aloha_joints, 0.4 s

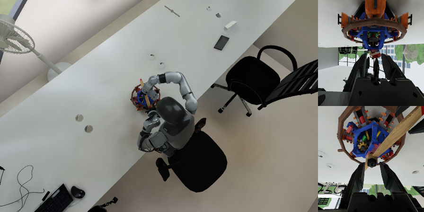R joints -117 -40 92 17 -12 -41 65, 321 -27 169, 26 2 -97, -14 99 -1, 33. L joints -32 32 -36 -53 96 -52 -79, 237 12 147, 80 -34 -50, 39 92 0, 33. Camera -76 196 1235, 23 -20 -95, -68 -74 -1
[-0.550, 0.556, -0.628, -0.923, 1.678, -0.913, -1.371, 0.40, -2.043, -0.702, 1.602, 0.289, -0.210, -0.709, 1.129, 0.40]

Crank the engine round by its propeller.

[-0.547, 0.570, -0.619, -0.978, 1.604, -0.913, -1.442, 0.41, -2.072, -0.723, 1.594, 0.277, -0.178, -0.720, 1.157, 0.41]
